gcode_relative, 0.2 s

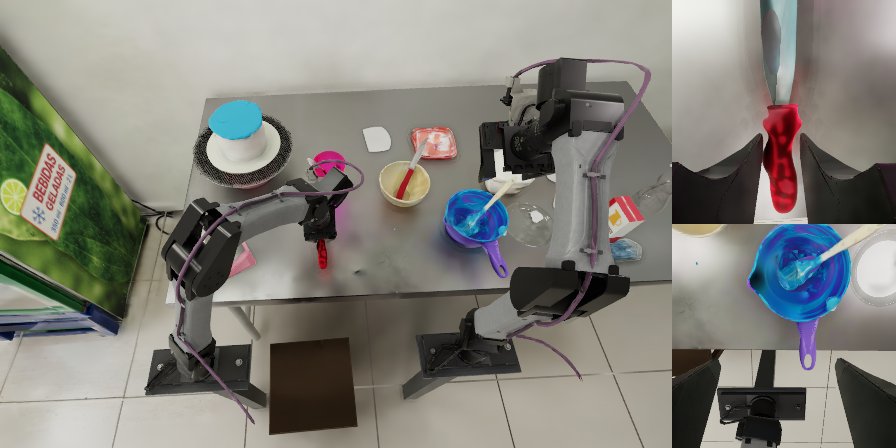R 278 -352 311, 47 0 -88, 1 -100 1, 87. L 299 23 46, 35 -6 -93, -4 -100 5, 28. Camera -169 12 890, 51 -3 -86, -6 -100 0

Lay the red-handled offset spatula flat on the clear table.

T2 G91 G1 X0.7 Y-0.2 Z1.0 A0.0 B-0.2 C-0.2 S0.0
